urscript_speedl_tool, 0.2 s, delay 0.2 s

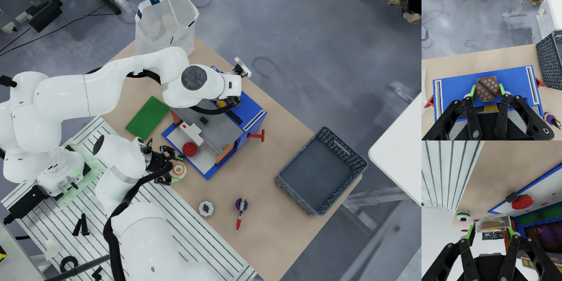R -125 1083 207, 61 79 -8, 11 2 99, 71. L 81 976 480, 37 88 30, 64 -1 -77, 56. Camera 1183, 0 96 29, 100 0 0

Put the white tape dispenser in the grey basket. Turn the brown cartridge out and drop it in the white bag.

speedl(in_tool([-0.108, -0.056, 0.055, -0.10, 0.04, -0.16]), a=5) # right
rq_move(157) # right
speedl(in_tool([0.002, 0.000, 0.001, 0.24, 0.00, -0.46]), a=5) # left
rq_move(203) # left
